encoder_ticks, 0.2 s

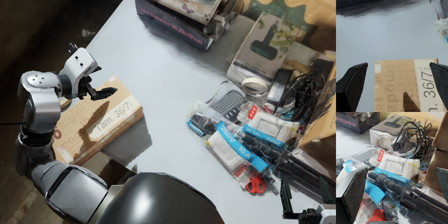R joints 5 -21 -49 -38 15 46 66, 240 -237 192, 85 44 -28, 47 -88 4, 75. L joints 1 53 47 -35 -3 80 -80, 229 283 188, 67 -31 -67, -39 -92 4, 71. Camera 95 25 734, 24 14 -96, 50 -87 0
2105,1804,1491,1614,2219,2570,2801,75,2062,2656,2586,1646,2013,2955,1137,71

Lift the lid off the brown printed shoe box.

2095,1837,1602,1558,2161,2505,2757,72,2090,2726,2573,1705,1930,2937,1176,64
